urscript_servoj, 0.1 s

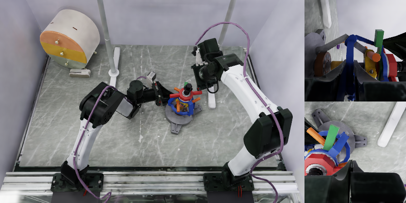R joints 19 95 90 -58 2 4, 349 -186 189, 43 11 -89, 26 -97 1, 0. L joints -33 133 63 70 41 -89, 353 -97 100, 26 -97 0, 0 0 100, 12. Camera -175 42 954, 51 -4 -86, -1 -100 4
servoj([0.3371, 1.6556, 1.5622, -1.0151, 0.0418, 0.0681]) # right
rq_move(255) # right
servoj([-0.5842, 2.3267, 1.0922, 1.2186, 0.7240, -1.5497]) # left
rq_move(221) # left

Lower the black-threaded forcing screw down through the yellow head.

servoj([0.3541, 1.5801, 1.4908, -1.0442, 0.0353, 0.0805]) # right
servoj([-0.5841, 2.3267, 1.0922, 1.2191, 0.7244, -1.5488]) # left
rq_move(255) # left
